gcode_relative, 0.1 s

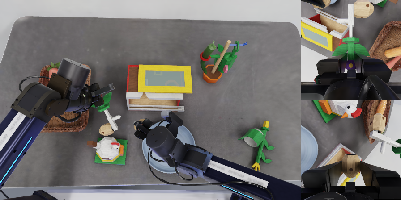R 247 10 164, 64 46 -62, 24 65 73, 35. L 304 143 247, 44 -24 -86, -21 91 -36, 13. Camera 11 10 865, 43 -3 -90, 0 -100 4

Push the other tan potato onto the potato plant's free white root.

T1 G91 G1 X5.1 Y9.1 Z9.1 A3.1 B-4.2 C-2.9 S0.0
T2 G91 G1 X0.0 Y0.0 Z0.0 A0.0 B0.0 C0.0 S0.0
